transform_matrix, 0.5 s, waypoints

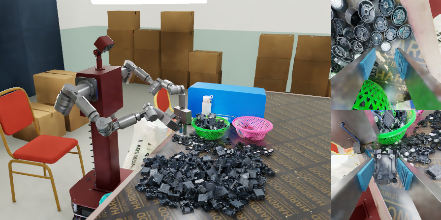R 526 -12 141, 33 72 -62, 79 -56 -23, 40. L 522 146 35, 5 -2 -100, -80 60 -6, 35. Camera 1034 -1616 863, -32 88 -34, 94 34 0
right matrix: 0.516 0.791 0.328 0.526 0.411 -0.565 0.716 -0.012 0.752 -0.234 -0.616 0.141; gripper: 0.040
left matrix: -0.598 -0.800 0.054 0.522 -0.802 0.597 -0.021 0.146 -0.015 -0.056 -0.998 0.035; gripper: 0.035

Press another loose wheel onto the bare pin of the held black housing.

right matrix: -0.290 0.924 0.249 0.527 0.564 -0.045 0.825 -0.013 0.773 0.380 -0.508 0.141; gripper: 0.000
left matrix: -0.599 -0.799 0.054 0.522 -0.801 0.599 -0.018 0.147 -0.018 -0.054 -0.998 0.033; gripper: 0.034
